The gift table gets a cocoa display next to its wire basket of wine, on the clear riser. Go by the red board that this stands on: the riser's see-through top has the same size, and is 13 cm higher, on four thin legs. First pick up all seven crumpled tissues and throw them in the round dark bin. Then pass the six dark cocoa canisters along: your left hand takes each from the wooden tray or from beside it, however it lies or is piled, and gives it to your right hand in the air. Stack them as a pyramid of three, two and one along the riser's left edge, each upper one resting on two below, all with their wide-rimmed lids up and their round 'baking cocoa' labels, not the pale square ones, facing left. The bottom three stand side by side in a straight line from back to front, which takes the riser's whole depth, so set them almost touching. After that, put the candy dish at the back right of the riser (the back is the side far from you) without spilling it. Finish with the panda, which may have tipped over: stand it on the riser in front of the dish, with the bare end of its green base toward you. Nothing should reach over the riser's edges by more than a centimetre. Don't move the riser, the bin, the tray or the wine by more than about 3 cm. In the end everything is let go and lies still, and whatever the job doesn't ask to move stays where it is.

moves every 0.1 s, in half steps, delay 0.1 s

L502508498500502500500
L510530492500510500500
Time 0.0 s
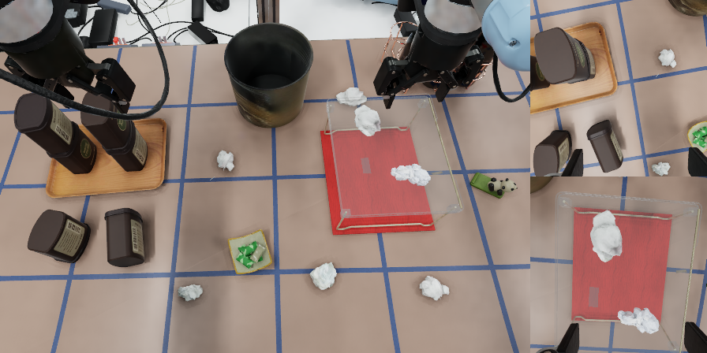C565 R560627343504600499599496510087 L432608330498600507599503485087

L520566484498520500500
L534606470498534502500
L548646450496546502500
L558684428496558502500
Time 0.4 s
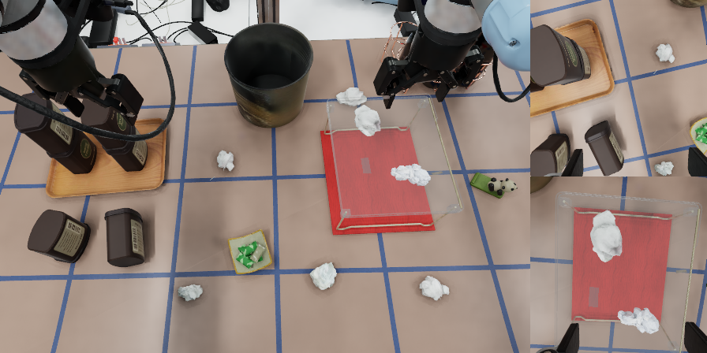C565 R560627343504600499599496510087 L434616328499600506597503478087

L564714402496568502500
L568734376494576502500
L552684396496560502500
L552688376496562502500
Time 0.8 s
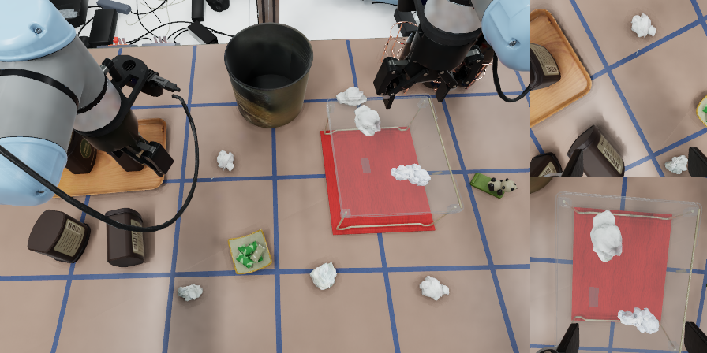C565 R560627343504600499599496510087 L442643316499600504586503449087

L548692358496564500500
L546702332496570500500
L536658362496556500500
L532654352496556500500
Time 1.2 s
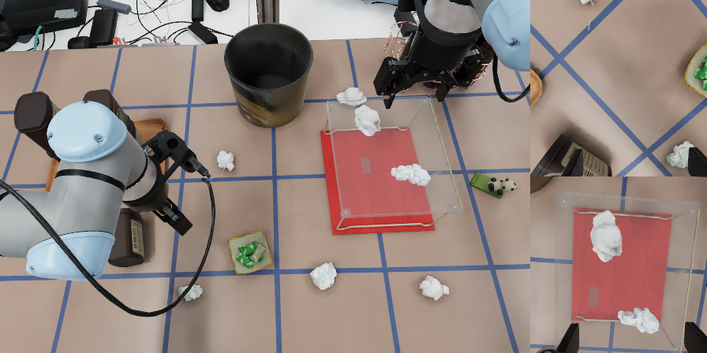C565 R560627343504600499599496510087 L447666299500600502570502429087

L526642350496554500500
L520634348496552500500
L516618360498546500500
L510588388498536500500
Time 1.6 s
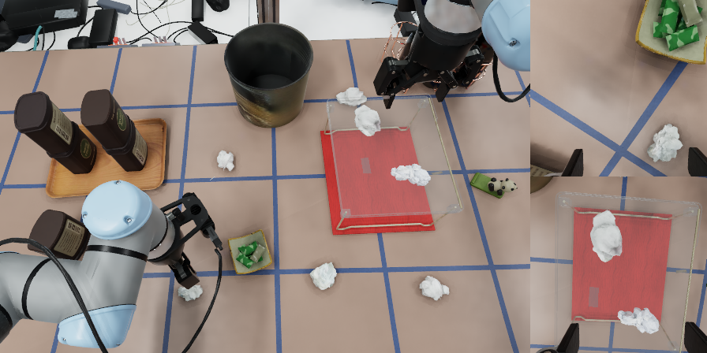C565 R560627343504600499599496510087 L450681284500600501555500417087

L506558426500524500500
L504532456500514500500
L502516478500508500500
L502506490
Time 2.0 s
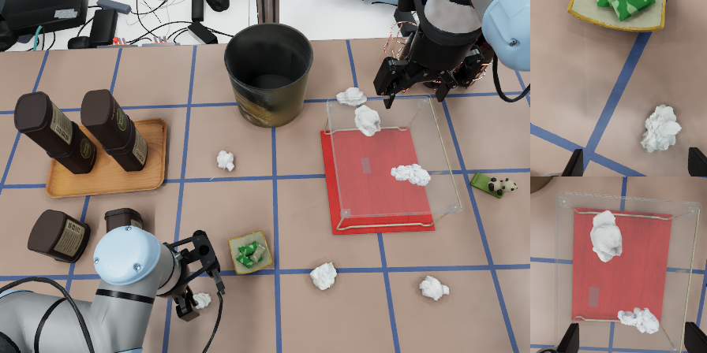C565 R560627343504600499599496510087 L451690273500600500545500410087

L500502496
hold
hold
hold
